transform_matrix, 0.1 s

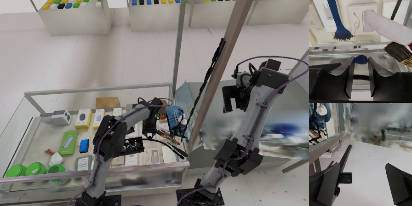R 273 -398 302, 47 2 -88, 2 -100 -1, 87. L 334 -21 14, 12 0 -99, -8 -100 -1, 26. Camera -118 -30 861, 63 -3 -77, -8 -100 -2
right matrix: 0.885 0.015 0.466 0.273 0.008 -1.000 0.017 -0.398 0.466 -0.011 -0.885 0.302; gripper: 0.087
left matrix: 0.989 -0.084 0.120 0.334 -0.084 -0.996 -0.001 -0.021 0.120 -0.009 -0.993 0.014; gripper: 0.026

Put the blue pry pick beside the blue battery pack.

right matrix: 0.885 0.015 0.466 0.273 0.008 -1.000 0.017 -0.398 0.466 -0.012 -0.884 0.302
left matrix: 0.986 -0.084 0.147 0.341 -0.082 -0.996 -0.019 -0.024 0.148 0.006 -0.989 0.027; gripper: 0.019
